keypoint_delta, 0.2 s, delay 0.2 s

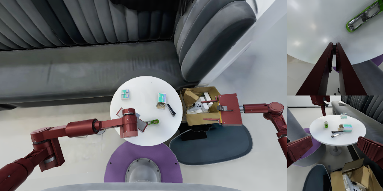R 353 697 178, -88 47 7, 8 -1 100, 92. L -57 770 110, 0 100 -1, 85 0 -53, 5. Base. Head 0 69. Camera 824, 0 93 36, 100 0 0

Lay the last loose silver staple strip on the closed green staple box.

R500500500500500500500500500 L467461588497500507501499494 B500500500
